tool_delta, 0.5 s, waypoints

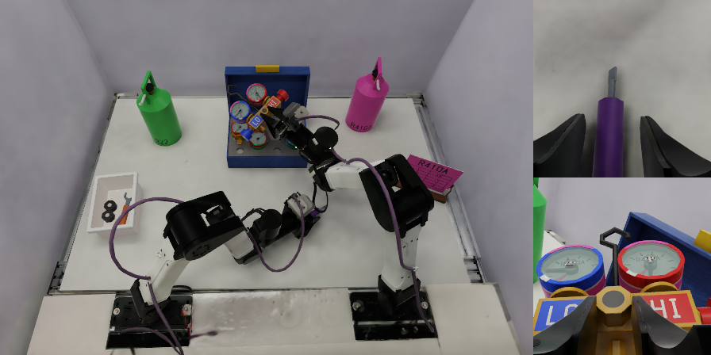R 6 710 645, -74 -27 62, 67 -28 69, 22. L 140 911 435, 82 14 55, 56 -1 -83, 34. Camera 939, 0 85 52, 100 0 0

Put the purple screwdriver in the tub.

R500500500500500500478 L488499500500498500466
